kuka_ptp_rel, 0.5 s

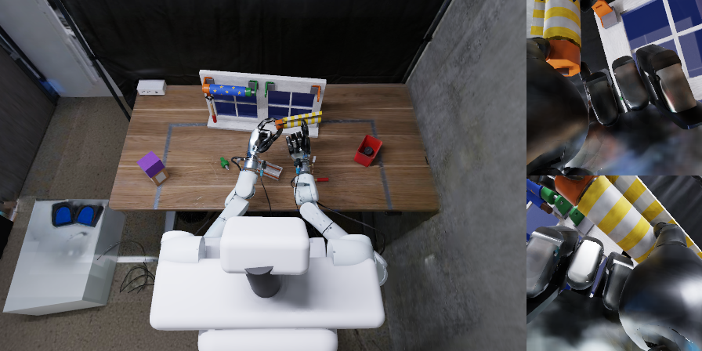R joints -57 -31 -39 -113 89 37 -15, 584 -129 298, 63 17 76, -74 -19 65, 40, tips -25 -136 245, -24 -189 246, -5 -142 145, 20 -138 143, 37 -147 131. L joints 56 9 30 -90 -5 -23 15, 563 -40 295, 31 -87 37, 95 27 -17, 36, tips -44 144 231, -44 191 230, -20 155 132, 0 156 130, 15 166 116. Camera -180 -10 1308, 46 2 -89, 2 -100 -2

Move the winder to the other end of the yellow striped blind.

R: PTP_REL {A1 -0.03, A2 0.15, A3 0.00, A4 0.04, A5 -0.16, A6 -0.05, A7 -0.06}
R: GRIP(14.9)
L: PTP_REL {A1 0.13, A2 0.09, A3 -0.03, A4 -0.35, A5 -0.11, A6 0.36, A7 -0.20}
L: GRIP(37.8)
L: SET_thumb({thumb_x -0.2, thumb_y -0.5, thumb_z 0.1})
L: SET_index({index_x -0.6, index_y 1.5, index_z 0.3})
